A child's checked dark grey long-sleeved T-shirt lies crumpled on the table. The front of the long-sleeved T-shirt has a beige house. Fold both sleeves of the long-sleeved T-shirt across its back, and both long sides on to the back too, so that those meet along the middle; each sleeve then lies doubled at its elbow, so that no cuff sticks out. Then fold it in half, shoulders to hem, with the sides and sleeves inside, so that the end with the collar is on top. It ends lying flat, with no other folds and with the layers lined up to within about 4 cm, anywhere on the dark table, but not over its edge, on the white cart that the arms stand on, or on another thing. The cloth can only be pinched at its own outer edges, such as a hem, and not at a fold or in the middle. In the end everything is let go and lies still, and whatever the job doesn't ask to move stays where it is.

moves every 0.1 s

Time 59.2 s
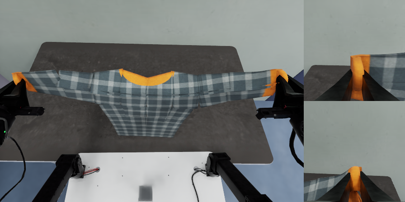C561 R569571303496508600600501504011 L419583310501510599600501499012

hold
hold
hold
hold
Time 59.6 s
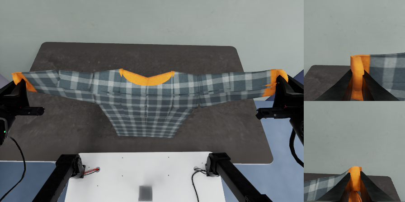C561 R569571303496508600600501504011 L419583310501510599600501499012

hold
hold
hold
hold
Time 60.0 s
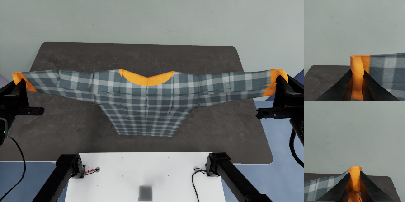C561 R569571303496508600600501504011 L419583310501510599600501499012

hold
hold
hold
hold
hold
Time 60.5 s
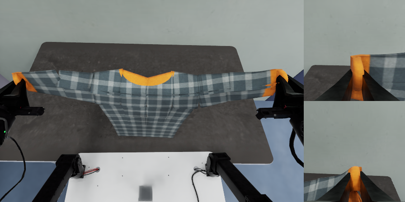C561 R569571303496508600600501504011 L419583310501510599600501499012

hold
hold
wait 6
R500512509 L500512508
R500524517 L501524517
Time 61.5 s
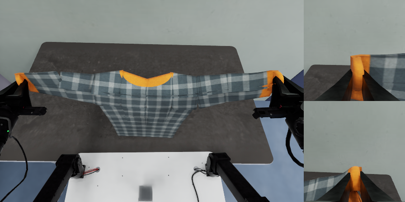C561 R569575306496510599600501504011 L419587312501511599600501499012

R500517514501501500490 L501520515
R501516513 L501519513
R500522515 L500524514
R500524515 L500526515
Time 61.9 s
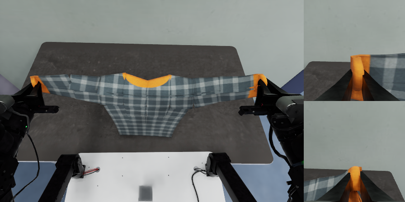C561 R569586312497511599600501503011 L419598318501512599600500499012

R500521517 L501523518
R501522520503501500490 L501523521
R501518519 L502520518
R501517519501501500490 L502518518497501501490
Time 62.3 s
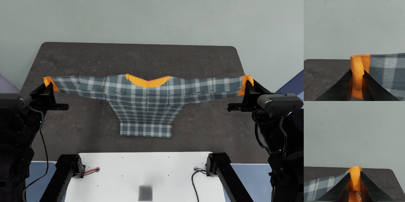C561 R569596319498511599600500502011 L420608325503513599600501497012

R501519521499501501490 L499519520494499501490
R501518519498501501490 L499520519492499501490
R501518520498500500490 L500521520492499500490
R500520524498499500490 L500522522491499500490
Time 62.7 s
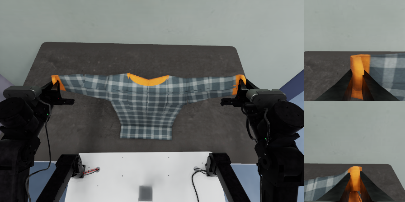C561 R570605327501516599600501499011 L420616333502523597600501498012

R497521524498497501490 L499522522491499500490
R498520525498498500490 L499521522492499500490
R498520527498499500490 L500520524492500500490
R499519527497499500490 L501520525492500500490
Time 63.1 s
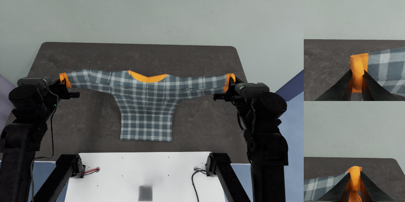C561 R569615337498522598600501501011 L419625342501535594600501498012

R501518527497500500490 L502519526491500500490
R500518529498500500490 L501519527491500500490
R500517527498500500490 L500516525492499500490
R500517527498500500490 L501515524493499500490
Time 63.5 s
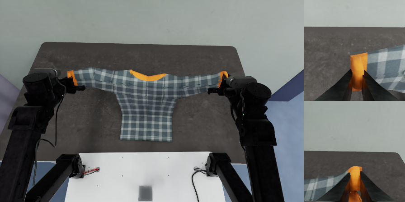C561 R569624347499527596600501501011 L420634351502547588600501498012

R501518528498500500490 L500516526493499501490
R501519527498500500490 L500517525493500501490
R500520526498500500490 L500518524492500500490
R500521527498500500490 L501518524492500500490
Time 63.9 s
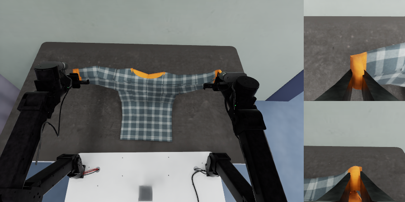C561 R569634357499533595600501501011 L420642360501557582600501498012

R500521526498500500490 L501520523492500500490
R500522524498500500490 L501522522492500500490
R500523524498500500490 L501523522493500500490
R500526525498500500490 L501524523492500501490
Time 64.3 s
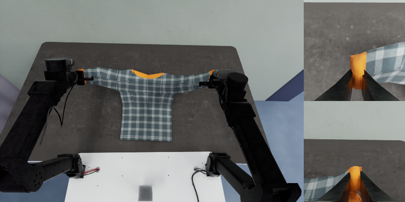C561 R569645366500538592600500500011 L420652368501566575600501498012

R500526524498499500490 L501525522492500501490
R500526524498499501490 L501526521492500500490
R499525523498499501490 L501526520492500500490
R498526523498499500490 L501525521492500500490
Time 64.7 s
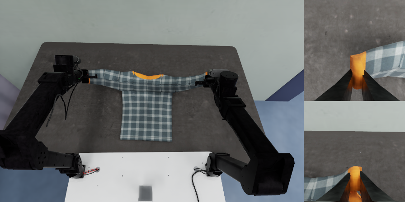C561 R569656373500543590600500500011 L420661375501573568600501498012

R498527523498499500490 L501527521491500501490
R498528523498499501490 L502528520491500501490
R499516515 L501519511494500500490
R499517515499499500490 L501519511494500500490
